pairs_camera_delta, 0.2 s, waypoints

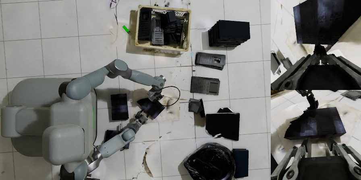R 84 180 1999, 45 -50 73, 72 70 4, 52. L 182 78 1994, 9 44 89, -66 -64 38, 0. Camera 2021, 3 2 -100

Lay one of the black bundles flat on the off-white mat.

R: position x=+12 y=-11 z=-10 rotation rx=+1.4 ry=+1.5 rz=+0.0 grip=-2 | L: position x=-10 y=+13 z=+6 rotation rx=-0.9 ry=-0.8 rz=+1.3
